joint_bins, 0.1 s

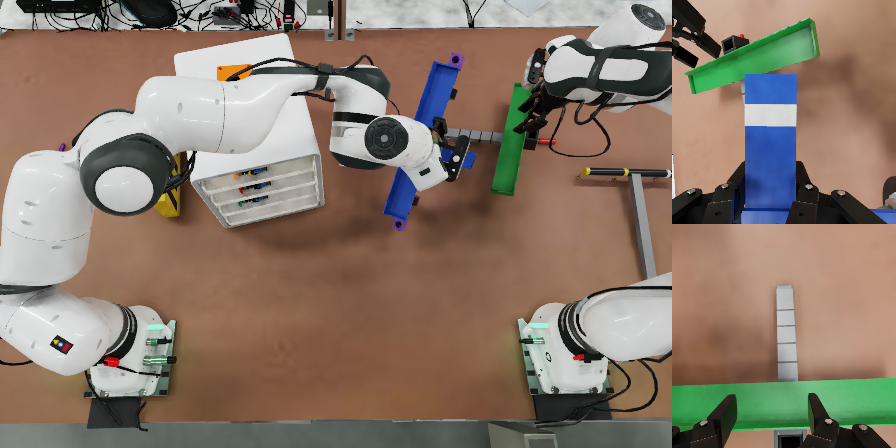R joints 18 1 -14 -137 20 142 -80, 516 -453 168, 9 23 -97, 94 -34 1, 64. L joints -32 48 -42 -84 70 148 10, 403 -224 206, 39 -48 -79, -78 29 -56, 39. Camera -98 20 1039, 36 0 -93, -1 -100 -1

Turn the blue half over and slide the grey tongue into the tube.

128 131 129 129 130 130 127 183 128 132 128 135 120 123 115 0
